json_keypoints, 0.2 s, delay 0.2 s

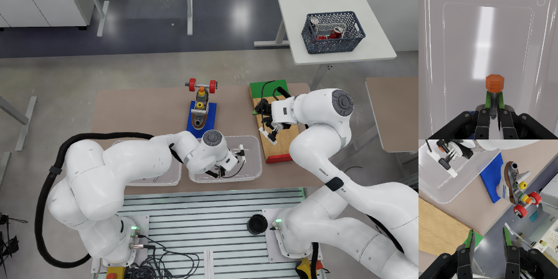R 326 -211 370, 40 40 -83, 42 72 55, 43. L 254 -83 18, 1 -15 -99, -100 -5 0, 11. Camera -146 5 1179, 43 -3 -90, -5 -100 1
{"right": {"points": [278.6, -258.5, 469.1, 313.0, -233.4, 352.5, 339.7, -187.9, 387.3]}, "left": {"points": [253.3, -64.8, 136.4, 238.8, -83.9, 17.8, 269.5, -82.3, 17.8]}}

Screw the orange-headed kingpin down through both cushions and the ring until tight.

{"right": {"points": [278.8, -258.3, 469.2, 313.2, -233.0, 352.7, 339.6, -187.9, 387.2]}, "left": {"points": [253.4, -64.3, 133.4, 244.2, -83.1, 14.8, 264.2, -82.0, 14.7]}}
